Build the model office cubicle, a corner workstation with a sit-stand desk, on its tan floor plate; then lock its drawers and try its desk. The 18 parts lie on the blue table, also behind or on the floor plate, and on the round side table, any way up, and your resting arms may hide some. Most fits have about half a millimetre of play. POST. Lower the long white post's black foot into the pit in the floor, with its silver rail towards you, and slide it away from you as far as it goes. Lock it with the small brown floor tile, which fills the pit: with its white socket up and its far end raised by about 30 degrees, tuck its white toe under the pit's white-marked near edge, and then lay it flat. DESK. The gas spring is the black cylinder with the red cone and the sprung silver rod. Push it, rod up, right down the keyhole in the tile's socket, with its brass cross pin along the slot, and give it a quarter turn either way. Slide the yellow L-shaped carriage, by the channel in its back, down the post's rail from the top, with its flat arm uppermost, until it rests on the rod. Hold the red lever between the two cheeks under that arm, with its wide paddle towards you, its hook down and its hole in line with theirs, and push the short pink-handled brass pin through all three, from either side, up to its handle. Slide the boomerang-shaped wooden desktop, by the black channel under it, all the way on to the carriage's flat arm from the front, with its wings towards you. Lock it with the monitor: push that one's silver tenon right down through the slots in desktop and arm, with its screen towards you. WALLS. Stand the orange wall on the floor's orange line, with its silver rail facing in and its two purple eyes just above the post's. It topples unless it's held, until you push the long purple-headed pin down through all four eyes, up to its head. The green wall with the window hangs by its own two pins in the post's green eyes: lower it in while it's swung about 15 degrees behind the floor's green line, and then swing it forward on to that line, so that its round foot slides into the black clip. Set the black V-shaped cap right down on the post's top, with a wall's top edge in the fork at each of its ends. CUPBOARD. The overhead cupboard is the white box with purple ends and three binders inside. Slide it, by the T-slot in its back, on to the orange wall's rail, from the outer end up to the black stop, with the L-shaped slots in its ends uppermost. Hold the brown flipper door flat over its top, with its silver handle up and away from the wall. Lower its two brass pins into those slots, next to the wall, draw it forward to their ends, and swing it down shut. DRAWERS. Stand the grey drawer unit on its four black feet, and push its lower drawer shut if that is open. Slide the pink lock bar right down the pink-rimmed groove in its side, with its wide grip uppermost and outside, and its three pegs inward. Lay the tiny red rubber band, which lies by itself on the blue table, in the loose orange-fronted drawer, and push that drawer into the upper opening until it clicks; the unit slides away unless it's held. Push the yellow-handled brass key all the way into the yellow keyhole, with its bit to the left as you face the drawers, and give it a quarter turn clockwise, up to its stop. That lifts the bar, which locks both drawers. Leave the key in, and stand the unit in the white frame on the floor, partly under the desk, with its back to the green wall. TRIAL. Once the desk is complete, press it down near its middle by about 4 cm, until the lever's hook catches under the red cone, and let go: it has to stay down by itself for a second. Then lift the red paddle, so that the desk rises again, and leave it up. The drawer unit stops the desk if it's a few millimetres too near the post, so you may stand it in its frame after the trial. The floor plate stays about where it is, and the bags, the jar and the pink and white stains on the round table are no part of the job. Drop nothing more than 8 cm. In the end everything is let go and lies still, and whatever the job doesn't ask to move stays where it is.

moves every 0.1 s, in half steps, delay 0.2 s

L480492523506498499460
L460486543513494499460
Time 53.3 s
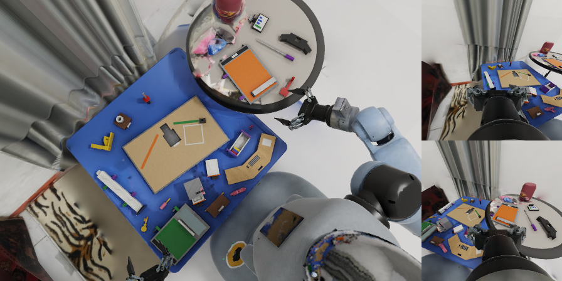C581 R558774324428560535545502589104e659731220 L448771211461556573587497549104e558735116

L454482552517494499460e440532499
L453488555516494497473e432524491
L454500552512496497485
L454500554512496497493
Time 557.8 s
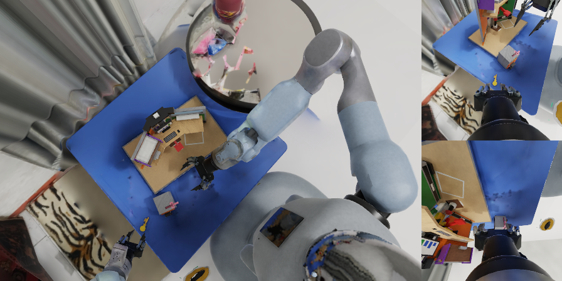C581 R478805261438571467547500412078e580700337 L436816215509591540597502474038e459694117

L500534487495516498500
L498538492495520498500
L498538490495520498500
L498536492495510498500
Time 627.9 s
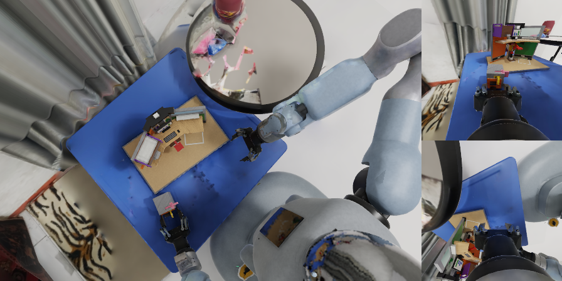C581 R523804288455587480541500409076e618679336 L460823235462550578590500544060e456716130

hold
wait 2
L501470502
L501444502
L513428527504514498490
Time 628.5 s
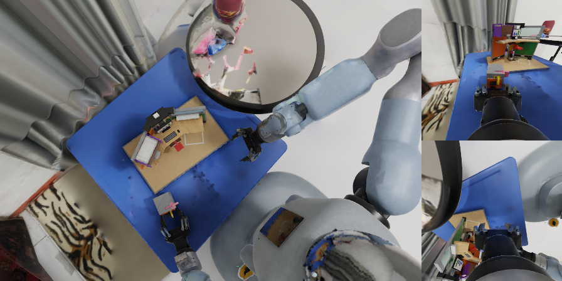C581 R523804288455587480541500409076e618679336 L460823235462551577590500544060e456715129

L527428554505526497490
L531450563506524499490
L538476564504520500490e503514505
L545490559504518498490e502526510
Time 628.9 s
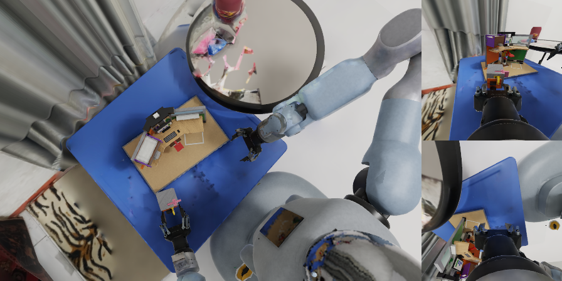C581 R523804288455587480541500409076e618679336 L464811240471550582594499533060e455708126

L545496559504516498490
L545504561502516499490
L541504560503516501490
L538506559503514501490
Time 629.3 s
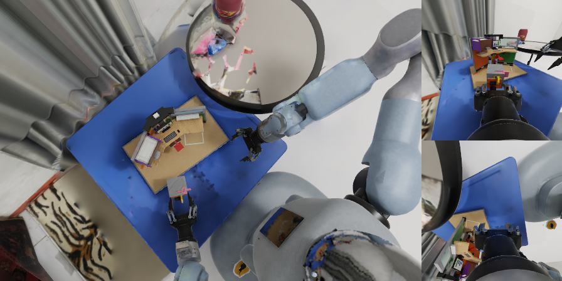C581 R523804288455587480541500409076e618679336 L472810250481550585597498522060e455711128

L539512561503516501490
L539510561502516499490e504542529
L530512561501516502490e506540528
L529512559501516502490
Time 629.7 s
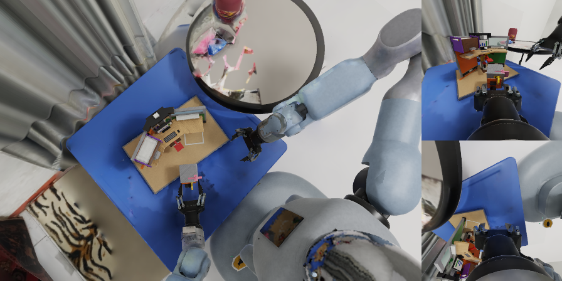C581 R523804288455587480541500409076e618679336 L482813263493549587600498509060e454719136

L525512555500514500490
L514506540501508502490
L502502534501508502490
L500502533500508500490
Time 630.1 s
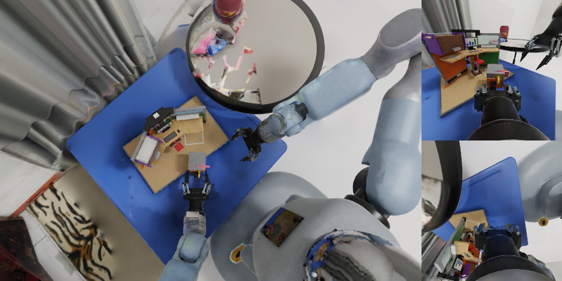C581 R523804288455587480541500409076e618679336 L488815274501550587600499499060e454726142

L493500534501506502490
L495498528501506502490
L497498523
L497498521502504499490
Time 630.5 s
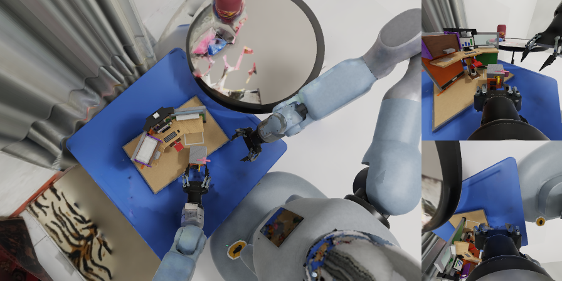C581 R523804288455587480541500409076e618679336 L488816279505550586600500494060e453727146

L500498520
L497498517501502502490e504508505
L499498518501504502490
L502498514
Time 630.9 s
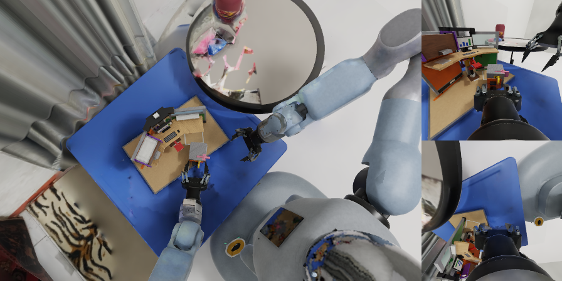C581 R523804288455587480541500409076e618679336 L488817282508550586600499491060e453728148

L500500509
L499496507
L501496506
L501496506
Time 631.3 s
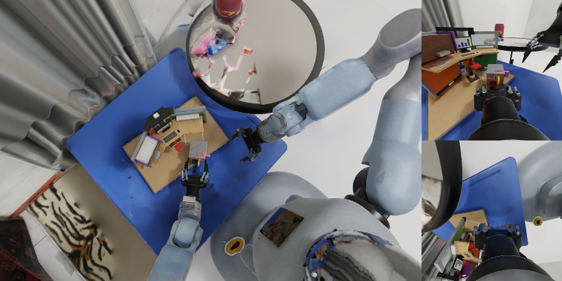C581 R523804288455587480541500409076e618679336 L488817284509550586599500490060e453729149

L501496506
L500496504
L500496504
L502498504
L502498504
L501498502
L501498502
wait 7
L493500528500490500490
L488502550500482500490
L494500553502482499490
L496504526499490498490
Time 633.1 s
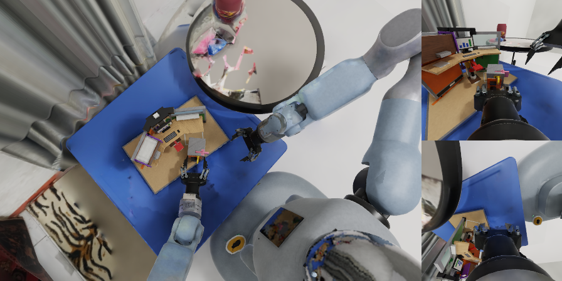C581 R523804288455587480541500409076e618679336 L486817288505550587600501494060e454731151

L497508517499492498490
L492506521500490500490
L498504525500490500490
L498504519498492501490e516522510
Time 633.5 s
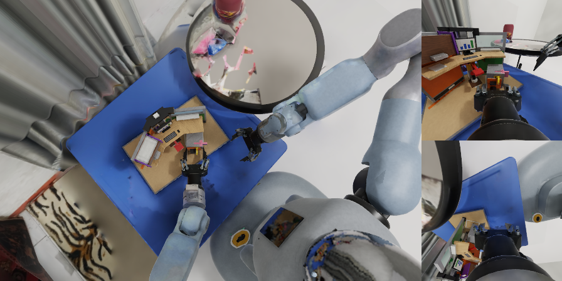C581 R523804288455587480541500409076e618679336 L485817295497549587600500503060e456736156

L498504514498494501490e514518507
L496504511500494500490
L496504511
L496504511500494500490
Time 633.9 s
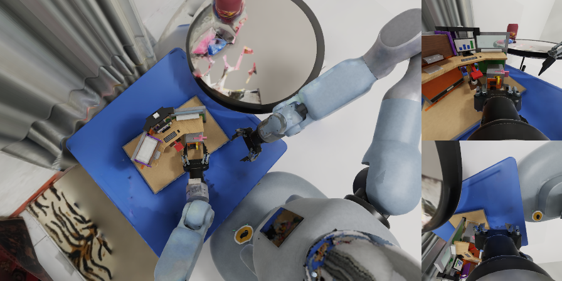C581 R523804288455587480541500409076e618679336 L485817299493549587600500509060e458740159

L496502511500494500490
L502502508
L499504503
L497504499
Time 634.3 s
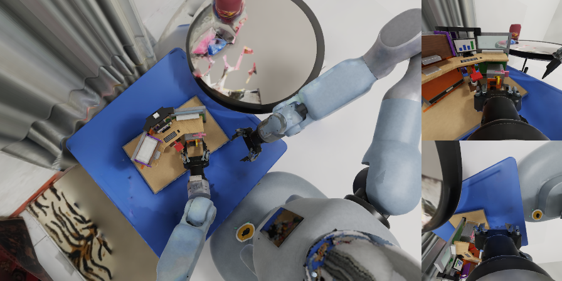C581 R523804288455587480541500409076e618679336 L484817301490549587599500512060e459742161

hold
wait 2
L499506498
L500510496
L500512496500498500490
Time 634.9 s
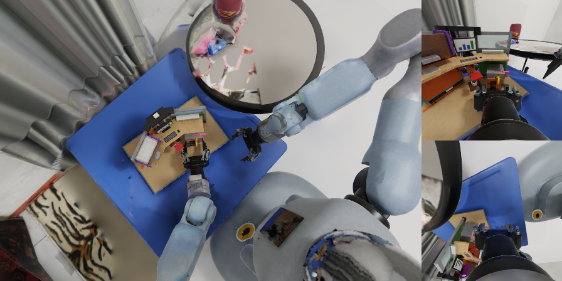C581 R523804288455587480541500409076e618679336 L484818301490549586599500512060e460742161

L503512497
L504508498
L504504498
L504504498
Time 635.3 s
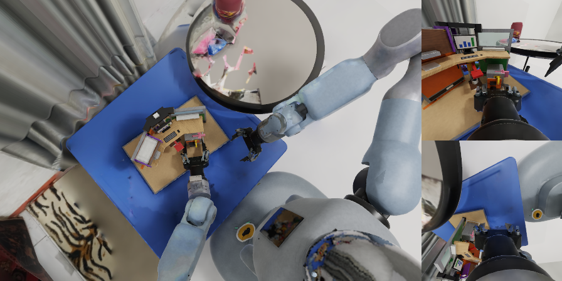C581 R523804288455587480541500409076e618679336 L484819301489549586599500513060e460743161

L504504498
hold
L501502497
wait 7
L502502499500500500516
L502502499500500500516
L502502499500500500514
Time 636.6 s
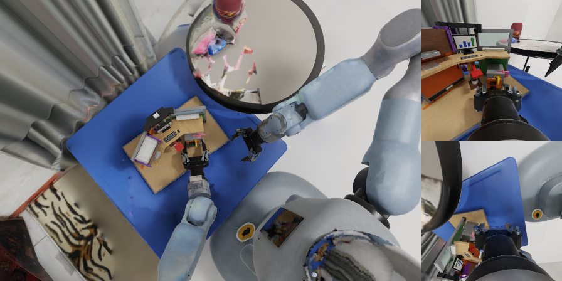C581 R523804288455587480541500409076e618679336 L484819301489549587599500513060e460743161

L498498501500500500505
hold
hold
hold
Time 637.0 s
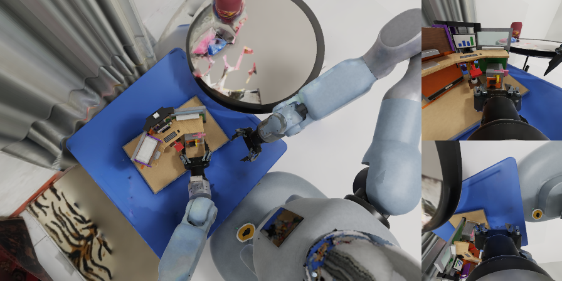C581 R523804288455587480541500409076e618679336 L484820301489549586599500513074e460742160

L501482473
L505464443
L510454430
L516448433
L513436448e498466439
L512428455e500466443
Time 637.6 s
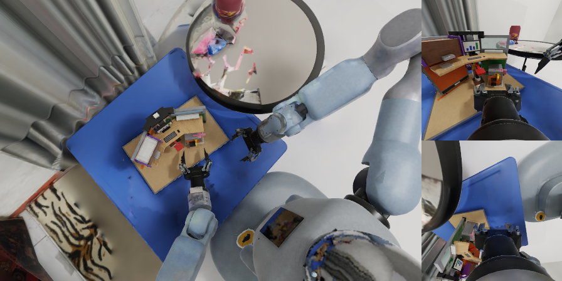C581 R523804288455587480541500409076e618679336 L485813290488549586599500513074e458737151

L508450479
L505480496
hold
hold
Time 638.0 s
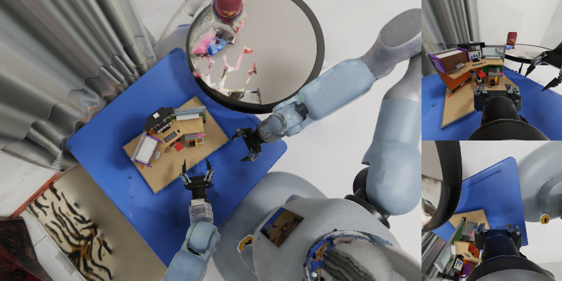C581 R523804288455587480541500409076e618679336 L486803282489549586599500513074e458731142

hold
hold
hold
hold
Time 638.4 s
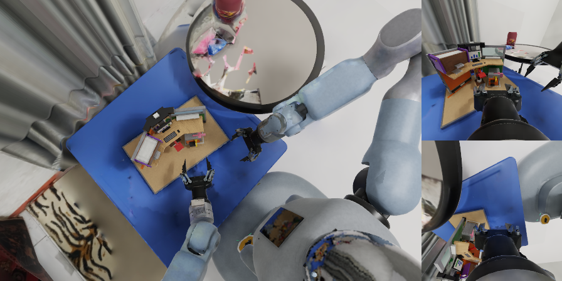C581 R523804288455587480541500409076e618679336 L486803282489549586599500513074e458731142

hold
hold
hold
hold
